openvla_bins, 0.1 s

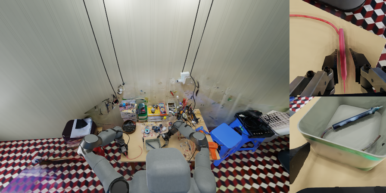R 142 492 1337, -70 70 15, -48 -61 63, 100. L -185 584 1285, 22 88 43, -87 37 -32, 16. Camera 1334, -3 -70 -71

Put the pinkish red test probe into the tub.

128 128 128 128 128 128 255 127 128 127 128 127 128 0
